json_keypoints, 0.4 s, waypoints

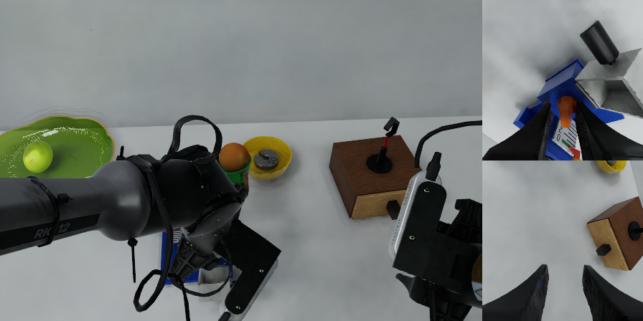R 244 -171 112, 60 17 -79, 77 -38 50, 34. L 311 69 55, 33 3 -94, -76 59 -25, 23. Camera 8 25 540, 69 0 -72, -3 -100 -3
{"right": {"points": [173.0, -190.9, 206.8, 223.6, -160.7, 98.8, 265.3, -181.4, 126.0]}, "left": {"points": [270.9, 65.5, 168.4, 294.3, 81.8, 49.8, 327.3, 56.0, 60.7]}}

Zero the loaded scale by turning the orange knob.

{"right": {"points": [173.0, -190.8, 206.8, 222.6, -160.3, 98.2, 266.2, -181.9, 126.6]}, "left": {"points": [256.8, 77.6, 198.8, 280.6, 90.7, 79.9, 315.0, 66.9, 92.1]}}
